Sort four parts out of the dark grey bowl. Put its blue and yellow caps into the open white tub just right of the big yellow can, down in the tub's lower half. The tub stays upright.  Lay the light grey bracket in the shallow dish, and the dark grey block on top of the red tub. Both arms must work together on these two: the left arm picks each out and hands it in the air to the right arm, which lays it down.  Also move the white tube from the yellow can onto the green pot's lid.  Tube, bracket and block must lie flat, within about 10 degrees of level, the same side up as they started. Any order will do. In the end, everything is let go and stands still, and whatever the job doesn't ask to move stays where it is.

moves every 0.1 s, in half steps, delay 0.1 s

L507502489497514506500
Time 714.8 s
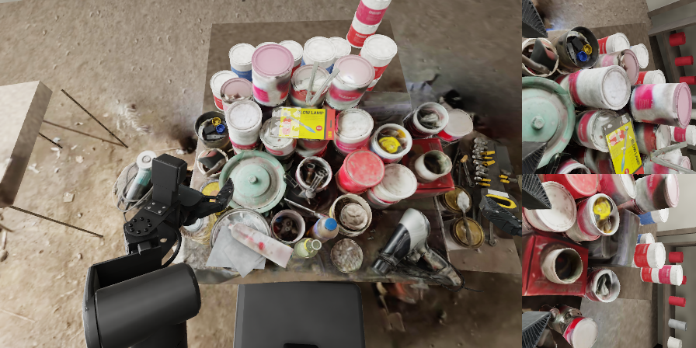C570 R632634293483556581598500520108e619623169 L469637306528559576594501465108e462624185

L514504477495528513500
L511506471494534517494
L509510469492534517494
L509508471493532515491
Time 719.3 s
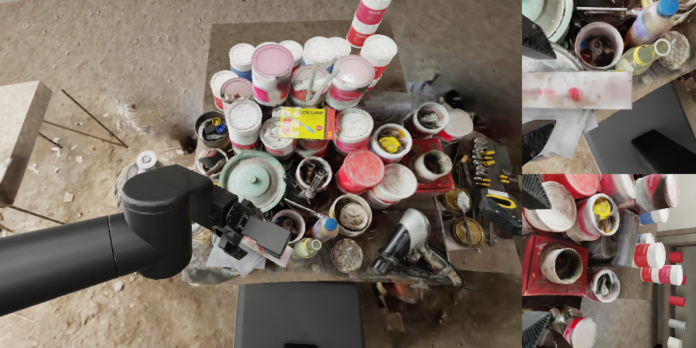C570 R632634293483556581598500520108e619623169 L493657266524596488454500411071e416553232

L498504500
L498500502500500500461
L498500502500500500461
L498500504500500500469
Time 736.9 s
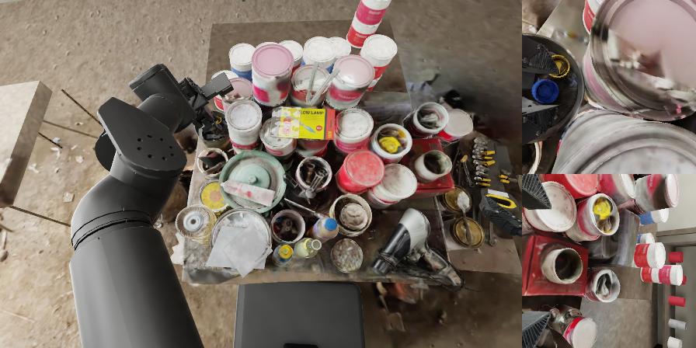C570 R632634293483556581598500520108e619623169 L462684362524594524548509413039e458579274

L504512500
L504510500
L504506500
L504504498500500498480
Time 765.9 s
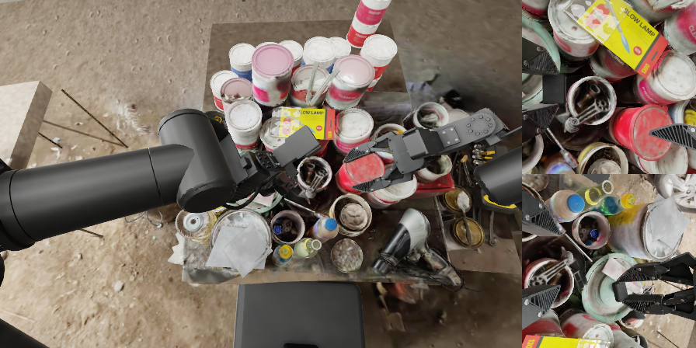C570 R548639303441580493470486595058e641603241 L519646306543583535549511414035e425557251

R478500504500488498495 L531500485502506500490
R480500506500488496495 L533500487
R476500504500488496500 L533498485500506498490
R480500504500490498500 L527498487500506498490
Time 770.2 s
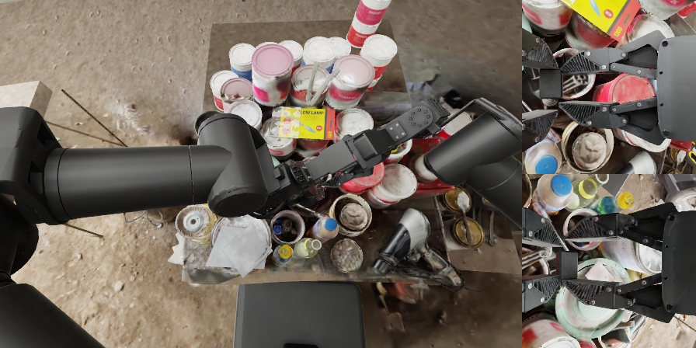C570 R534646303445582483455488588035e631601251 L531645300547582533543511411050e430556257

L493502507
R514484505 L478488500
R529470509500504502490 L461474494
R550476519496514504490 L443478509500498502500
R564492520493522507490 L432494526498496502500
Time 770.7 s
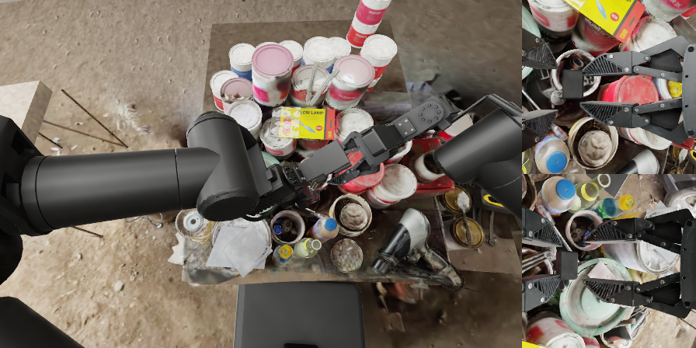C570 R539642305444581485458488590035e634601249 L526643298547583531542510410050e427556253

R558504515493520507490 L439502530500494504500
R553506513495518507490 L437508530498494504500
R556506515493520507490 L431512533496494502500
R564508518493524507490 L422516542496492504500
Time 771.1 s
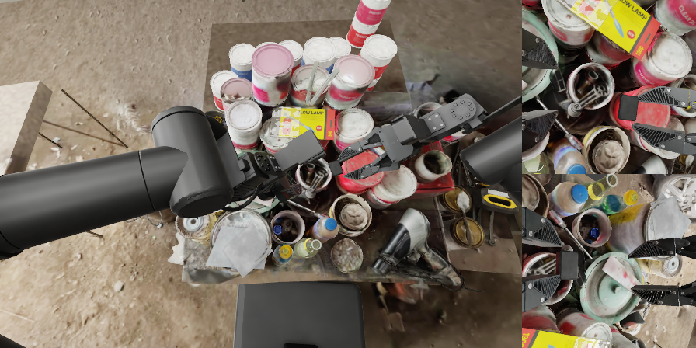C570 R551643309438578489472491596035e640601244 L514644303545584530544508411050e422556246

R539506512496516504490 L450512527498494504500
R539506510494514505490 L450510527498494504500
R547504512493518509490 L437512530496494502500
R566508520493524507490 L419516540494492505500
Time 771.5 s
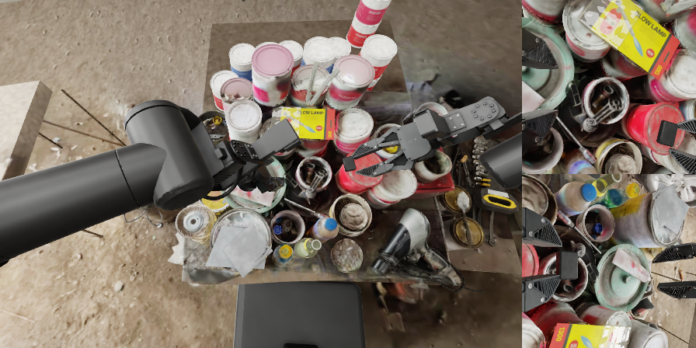C570 R560644312434575494485494599035e645602239 L504646308543586528546506412050e420556242

R543508510494516505490 L448510525498494504500
R537510511494514505490 L450508527498494504500
R543514512495516507490 L439514530496494502500
R558520517493520507490 L423516539496492504500
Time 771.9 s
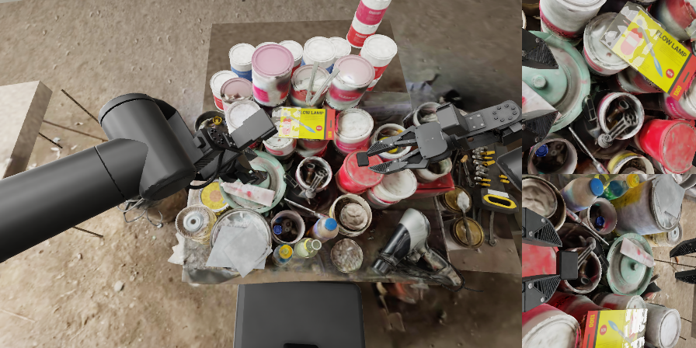C570 R569646315431572500497498600035e648602234 L494648313542587526548503413050e419557240

R541538510494514505490e500518476 L426518541496490504500
R525556506498508502490e490524481 L428518545496488504500
R508560499496504502490 L431518541496488504500
R506540499 L438522542496486502500
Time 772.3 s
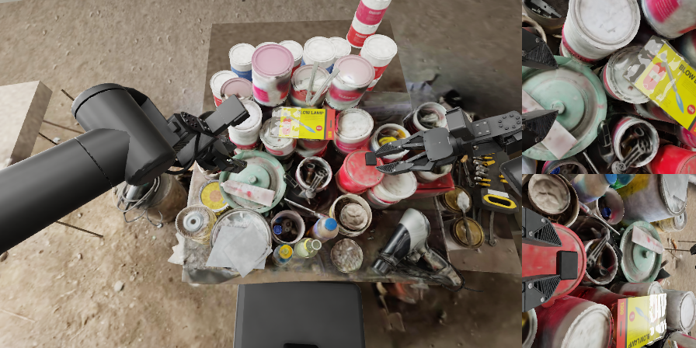C570 R575655317429571503505500600035e648605231 L481651320539589526554501416050e419557240

R500520500 L438526548496482502500
R496512498 L446524543496484504500
R498514498 L450524545496482504500
R498514498 L451526551496478502500
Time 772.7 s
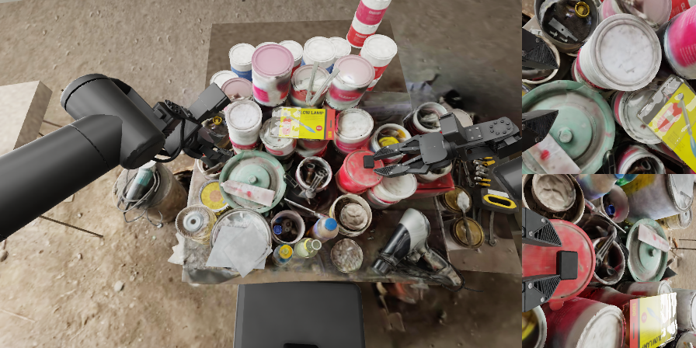C570 R576658317429570503505501600035e647606231 L472655329535590527563499422050e421558245

R498512498 L452524549498478504500
R498508498 L457524554500476504500
R500506498 L459526560498474504500
R500504498 L463524554498476504500
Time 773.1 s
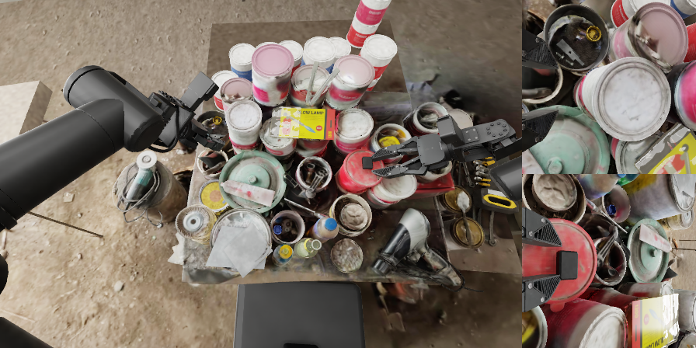C570 R575659317429570503505501600035e647606231 L464660339530590531575498434050e426559251

R500504500500502500516 L463524556500474504500
R500504500500502500516 L459528560500472504500
R502504498500500500513 L463524554498476504500
R502502500500500500506 L471528555498474504495
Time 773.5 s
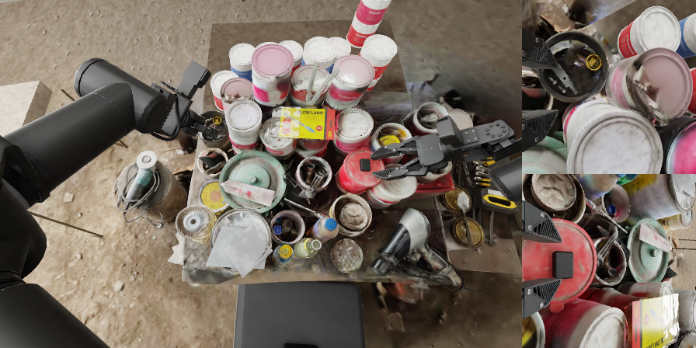C570 R575659316429570503505501600048e647606230 L459665350523591535585498447050e433562260

L478536560498468504495
L484532546498476502500
L494536541498476504500
L502544546498472504500
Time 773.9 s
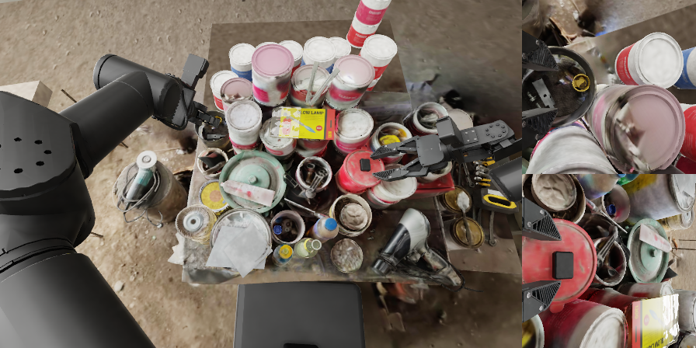C570 R575659316429570503505500600049e647606230 L457670361516591538593499465046e442567268

L514542539498478502500
R510488499 L500524518500488504500
R518474498 L486508503500494504500
R524456500 L488500501
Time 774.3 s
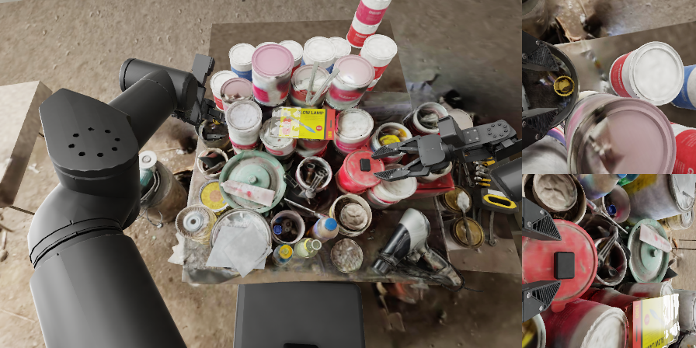C570 R577658316429570503505501600049e648605230 L460676366512592539596499473045e450572273

R520448500 L490500501
R514458503 L490500499
R510466501 L492500499
R508468497 L494500499
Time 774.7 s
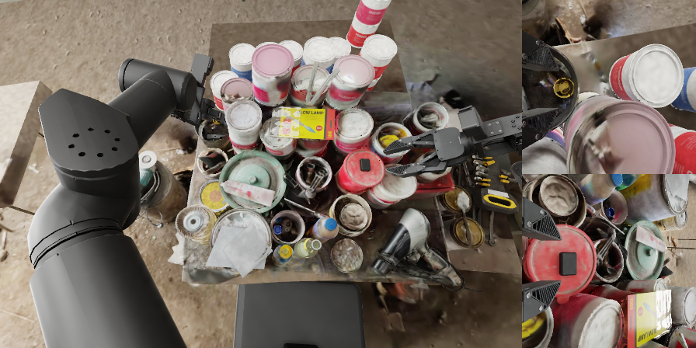C570 R581650316429570503505501600049e651603230 L460676366511591539596499474045e450572273

R508466499 L492500499
R504472500 L492500499
R502478500 L492500499
R502480500 L492500499
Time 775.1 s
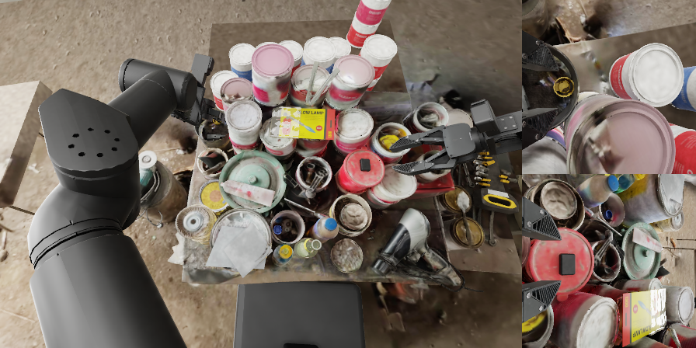C570 R582646316429570503505501600049e652601229 L460676366512591539596499473045e450572273

R504482500 L490500501
R502482500 L490500501
R502482500 L490500499
R502484500 L492502499
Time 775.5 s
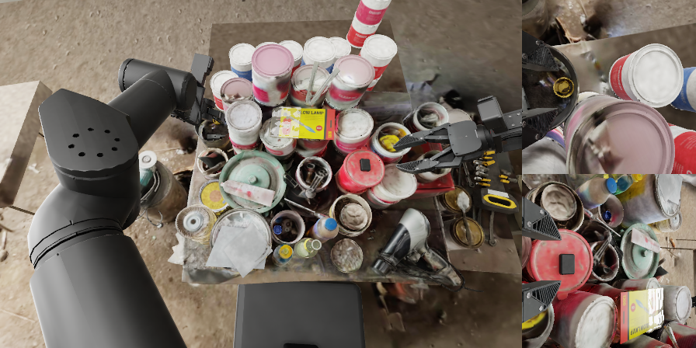C570 R583643316429570503505501600049e653600229 L460676366512591539596499474045e450572273

R500488500 L492502499
R498492498 L490500499
R496494498 L490500499
R498496498 L492500499
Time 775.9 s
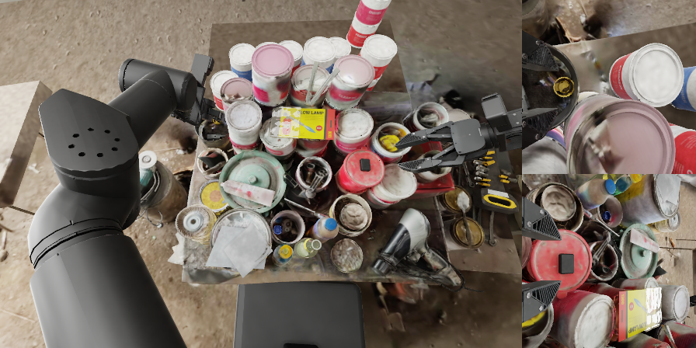C570 R584642316429570503506501600049e653600230 L460676366512591539596499474045e450572273

R498496498 L492500499
R498496498 L490500501
R498496498 L490500501
R498496498 L490500499
L492500499
L492500499
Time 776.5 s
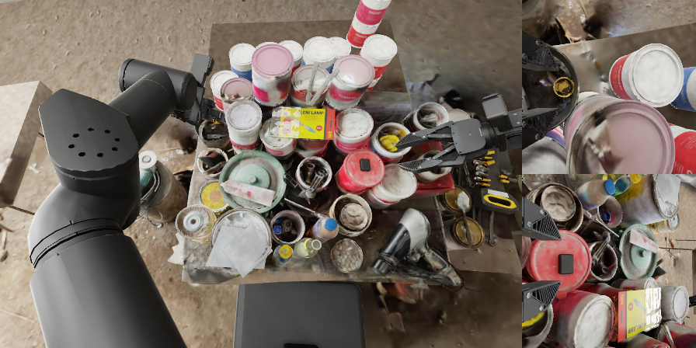C570 R583642316429570503505501600049e653600229 L460676366512591539596499474045e451572273

L490500499
L490500501
L490500501
L492510503500498502489
L496520504500500502489
L496530504498500502492
L490532503
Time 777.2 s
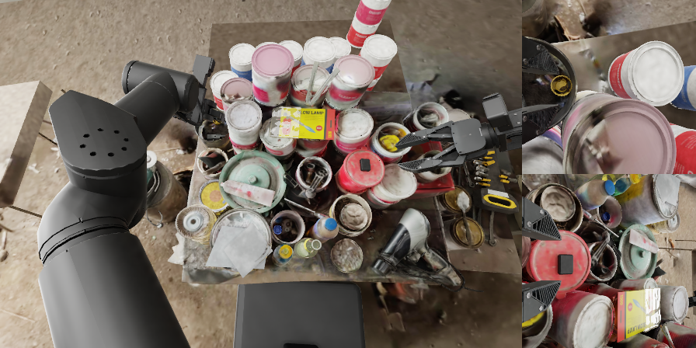C570 R583642316429570503505501600049e653600229 L461679367513591539596498473036e453574274

L488524501
L488520499
L490518503
L490518501
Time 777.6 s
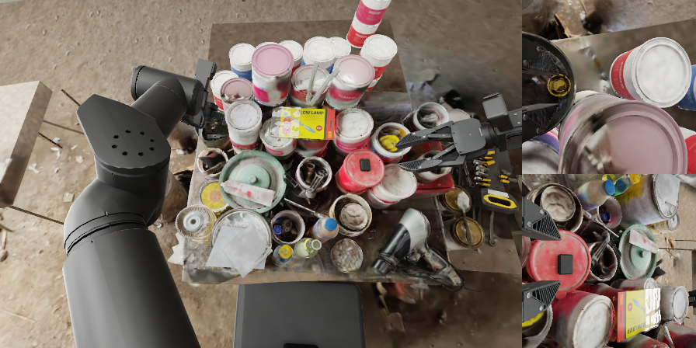C570 R583642316429570503505501600049e653600230 L461683367512592538596498474035e457577275

L488516501
L488512499
L490512499
L490512501
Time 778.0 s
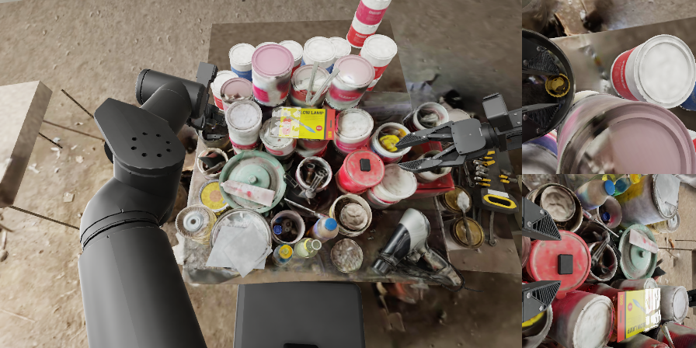C570 R583642316429570503505501600049e653600230 L461685368512592538596498474035e460580275

L490512501
L488508501
L490504499
L492504497
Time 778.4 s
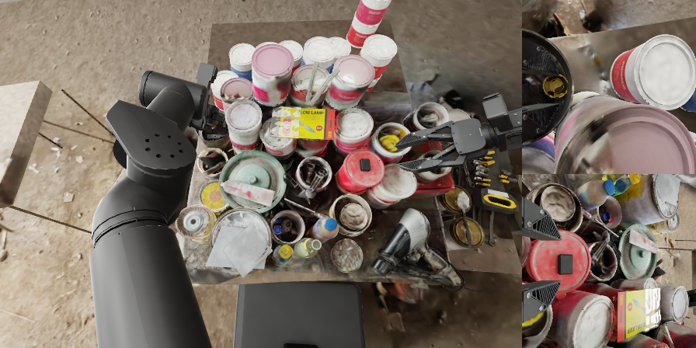C570 R583642316429570503505501600049e653600230 L461686368512592538596498474035e462581276

L492502497
L490502499
L490500499
L490500499
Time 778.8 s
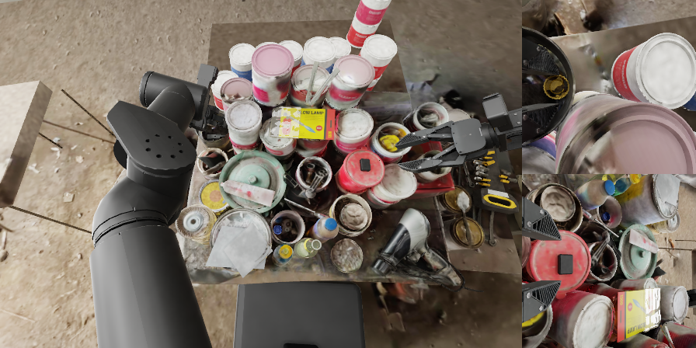C570 R583642316429570503505501600049e653600230 L461686368512592538596498474035e462581276

L490500499
L488500501
L488500501
L490500501
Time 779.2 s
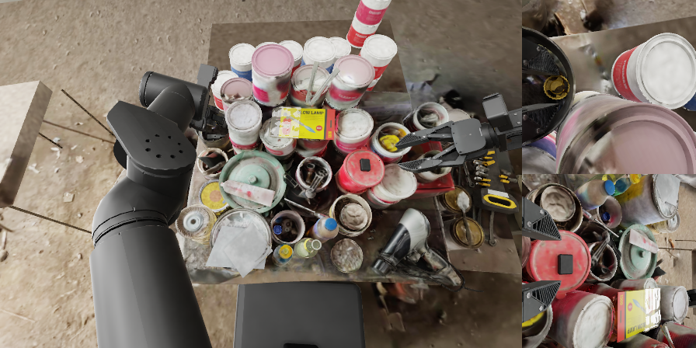C570 R583642316429570503505501600049e653600230 L461686368512592538596498474035e462581276

L492500499
L490500499
L490500499
L490500499
L490500499
L488502501
L484504501
L486508501
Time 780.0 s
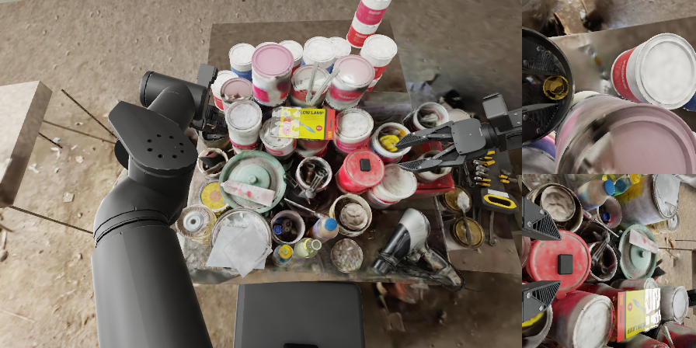C570 R583642316429570503505501600049e653600230 L461687368512592538596498474035e463582276

L488510501
L490508501
L488504499
L490502497500498504485e490498497
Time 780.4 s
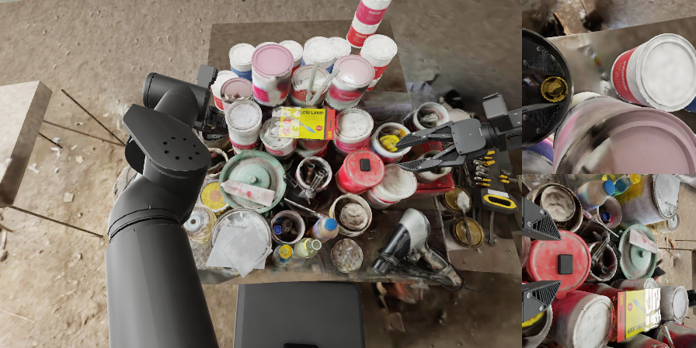C570 R583642316429570503505501600049e653600230 L461688369512592538596498474035e466583276

L490502497500498504485
L494502497500500500489
L494502497498500502494
L492504497498500502494
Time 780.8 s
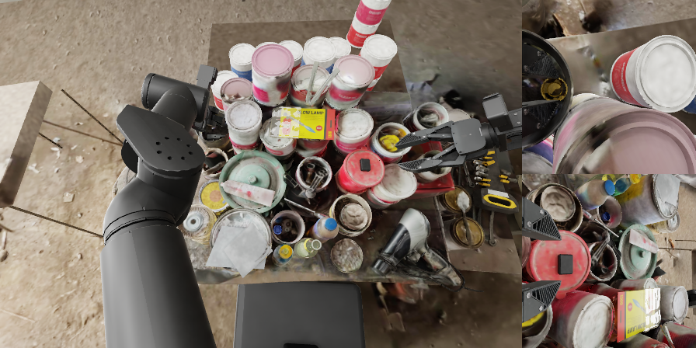C570 R583642316429570503505501600049e653600230 L460687369512591539597499474027e464583276

L492502497500500502494
L489494495500498502504
L489486493
L489462493
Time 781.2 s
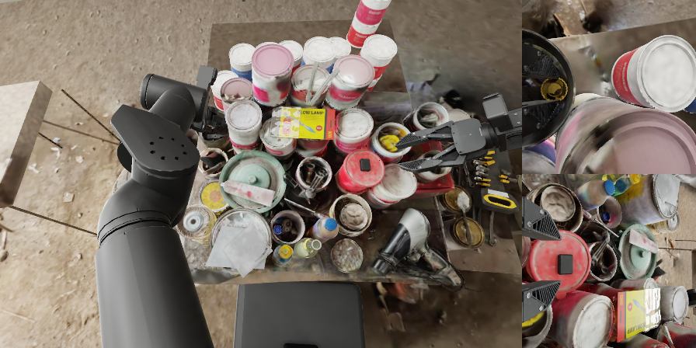C570 R583642316429570503505501600049e653600230 L460687367512592538597499474027e461580275

L489442495
L489432495
L493432495
L494456499
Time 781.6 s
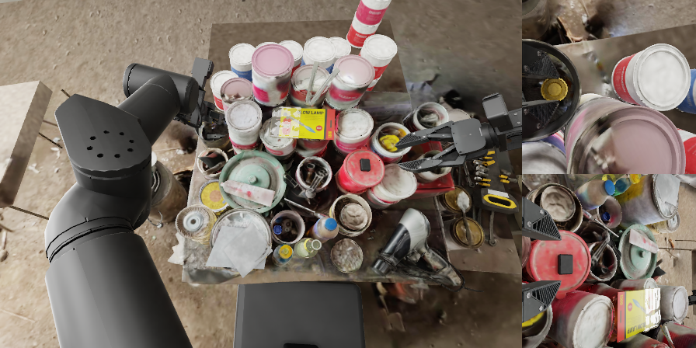C570 R583642316429570503505501600049e653600230 L459676365511592538597499474027e452574273

L494480505
L494498501
L492498501
L492498501
L492498501
L492498501
L492498501
L492498501
L494498501
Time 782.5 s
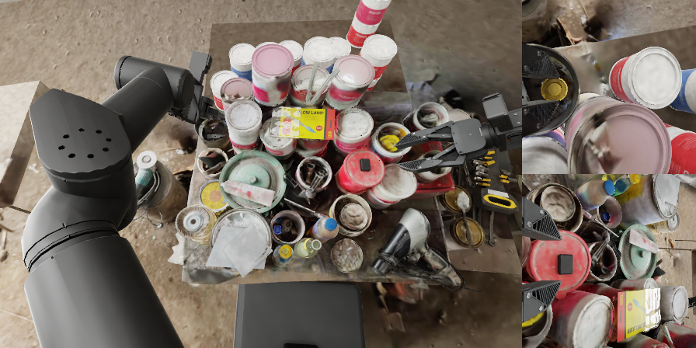C570 R583642316429570503505501600049e653600230 L459674366511592539597499474027e448570271

L496500500
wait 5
L492486477500516502500
L486472453500532502500
L484464441498538500500
L494466440498538500500
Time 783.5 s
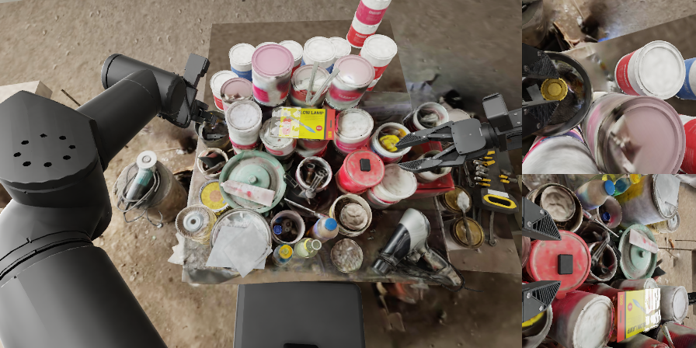C570 R583642316429570503505501600049e653600230 L456670358516592536590500457027e440566267

L503470443500538500500
L509474443500538498500
L521480442500538498500
L527482443500538500500
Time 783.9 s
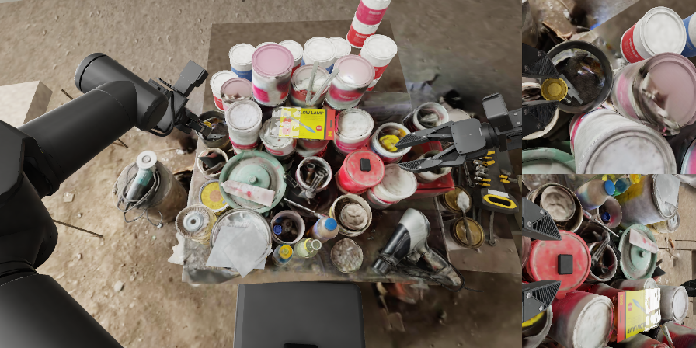C570 R583642316429570503505501600049e653600230 L457665347525592530576501434027e431561258

L533486443498540500500
L535488443498538500500
L539490442498536500500
L541490440498536500500
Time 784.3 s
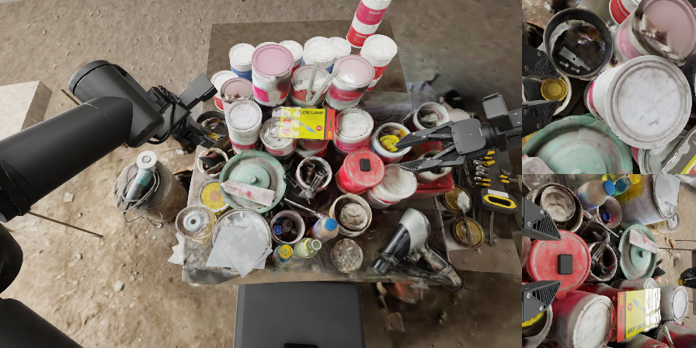C570 R583642316429570503505501600049e653600230 L463662335531593521555500416027e426558253

L545490440498536500500
L549492439498532500500
L534496461500520500500
L535496463498516500500
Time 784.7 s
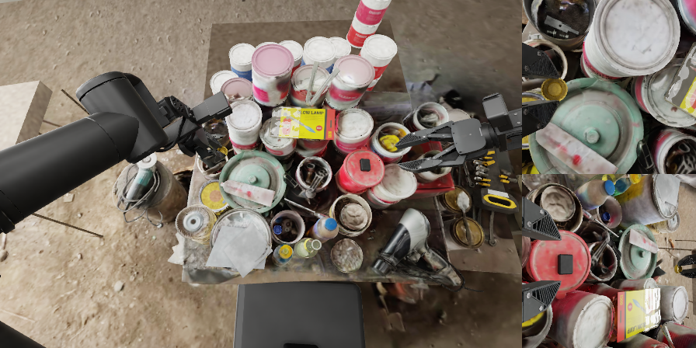C570 R583642316429570503505501600049e653600230 L471661325534593514536500407027e424557249

L542498452498520502500
L542498456498518502500
L542500456498514502500
L548500453498514504500
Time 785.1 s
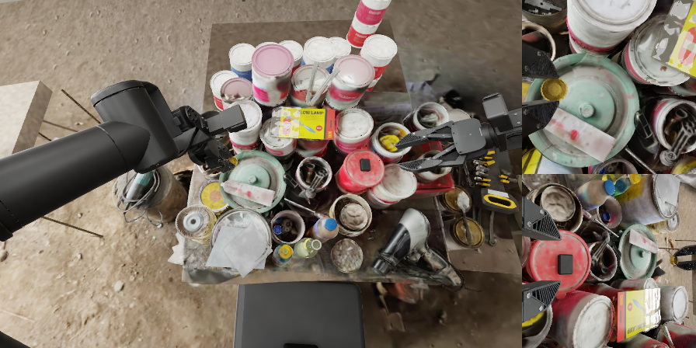C570 R583642316429570503505501600049e653600230 L478661317533594509526500403027e423556248

L554500451498514504500
L554502453498512504500
L558502450496512504500
L561502448496512504500
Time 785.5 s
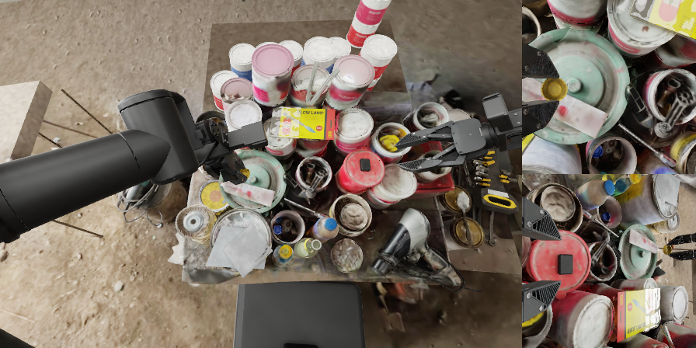C570 R583642316429570503505501600049e653600230 L488661307530595505518500402027e424555250

L543500468498508502500
L541502466498508504500
L550504457499508506500
L565504446496512504500
